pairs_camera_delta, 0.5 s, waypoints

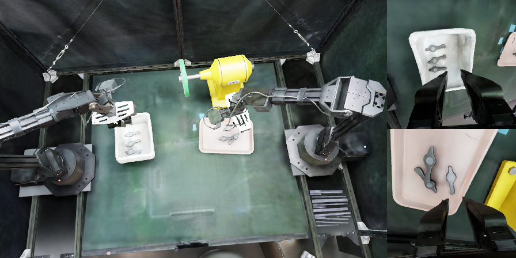R 168 -31 1057, 2 33 94, -34 -89 32, 24. L -239 -18 954, 26 27 93, 95 -25 -19, 22. Camera 1044, -1 -32 -95

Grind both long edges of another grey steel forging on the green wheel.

R: position x=+1 y=+1 z=+1 rotation rx=-0.2 ry=+0.2 rz=-0.1 grip=+1 | L: position x=+7 y=+2 z=-3 rotation rx=+0.0 ry=+0.7 rz=+0.6 grip=+1
